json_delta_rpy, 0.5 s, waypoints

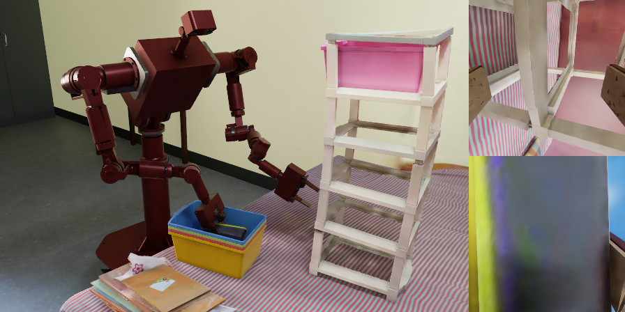R 328 -17 112, 33 24 -91, 43 -90 -8, 54. L 552 273 256, 88 28 -39, 37 12 92, 74. Camera 1510 -999 1000, -70 63 -34, 67 75 0

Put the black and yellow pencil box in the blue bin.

{"right": {"position": {"x": -0.7, "y": 0.8, "z": -8.1}, "rotation": {"roll": -0.1, "pitch": -0.1, "yaw": 0.0}, "grip": 0.40}, "left": {"position": {"x": 0.1, "y": -0.3, "z": 0.1}}}
